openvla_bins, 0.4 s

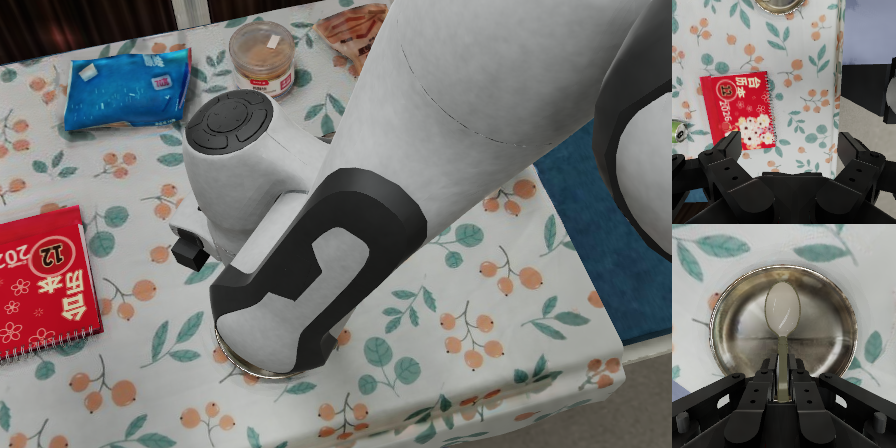R -54 102 834, 8 55 83, 47 -76 45, 8. L -299 24 562, -3 50 87, 23 85 -48, 85. Camera 814, 1 -49 -87

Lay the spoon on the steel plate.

128 128 128 129 127 129 1 128 128 128 128 128 128 255
